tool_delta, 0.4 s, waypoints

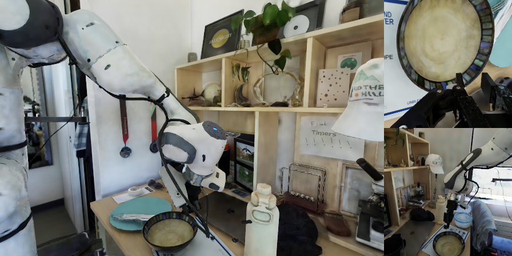R -35 358 618, -26 86 43, -46 -50 73, 29. Camera 502, 0 13 99, 100 1 0

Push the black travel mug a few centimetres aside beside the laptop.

R416589615502499504501
